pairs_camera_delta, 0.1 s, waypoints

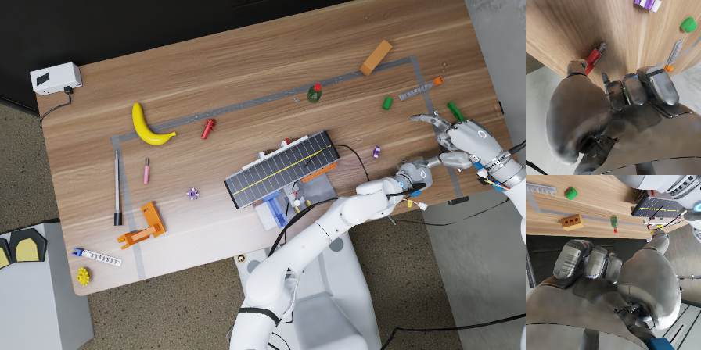R 386 -79 879, -60 1 80, 8 100 5, 95, tips -76 -113 229, -77 -227 226, -28 -145 132, -7 -147 129, 13 -153 122. L 439 26 1090, -6 -2 100, 75 -66 3, 39, tips -69 143 219, -70 193 220, -33 152 123, -12 154 120, 8 159 113. Camera 1133, 0 -11 -99

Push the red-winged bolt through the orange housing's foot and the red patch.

R: position x=+0 y=+0 z=+1 rotation rx=-0.1 ry=+0.2 rz=-0.2 grip=+1 thumb thumb_x=+0 thumb_y=+0 thumb_z=+0 index index_x=+0 index_y=+0 index_z=+0 | L: position x=+1 y=-1 z=+1 rotation rx=+0.1 ry=-0.2 rz=+0.1 grip=+3 thumb thumb_x=+0 thumb_y=+0 thumb_z=+0 index index_x=+0 index_y=+0 index_z=+0 middle middle_x=+0 middle_y=+0 middle_z=+0
